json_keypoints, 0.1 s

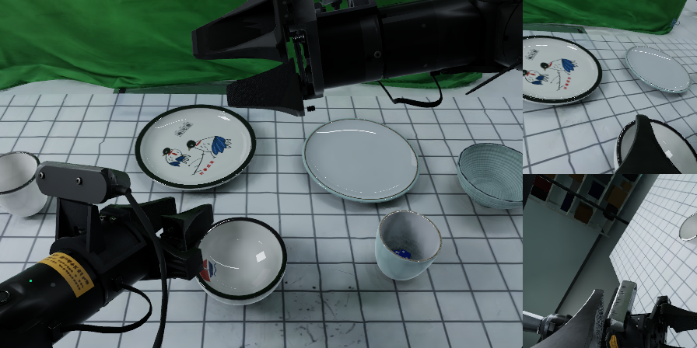R 338 43 284, -2 98 -22, 51 -18 -84, 99. L 288 91 145, 79 -50 -35, -42 -86 29, 41. Camera 20 13 505, 67 0 -74, 1 -100 1
{"right": {"points": [340.6, -73.7, 309.6, 307.8, 53.9, 333.8, 368.1, 33.0, 233.6]}, "left": {"points": [193.6, 151.0, 187.3, 275.6, 64.4, 154.0, 301.0, 116.7, 136.2]}}

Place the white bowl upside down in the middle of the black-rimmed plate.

{"right": {"points": [338.1, -80.5, 325.5, 306.1, 46.5, 353.2, 367.3, 28.2, 253.0]}, "left": {"points": [210.4, 152.7, 189.8, 284.8, 68.9, 137.0, 306.1, 123.5, 116.7]}}
